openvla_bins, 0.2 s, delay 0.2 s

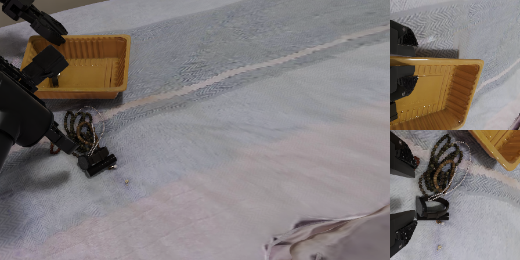R -288 20 940, 28 40 87, 69 55 -47, 52. L -373 -258 1180, 71 56 42, 5 55 -84, 14. Camera 818, 0 -67 -75

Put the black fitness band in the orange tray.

129 131 127 128 131 130 163 128 128 128 128 128 128 8
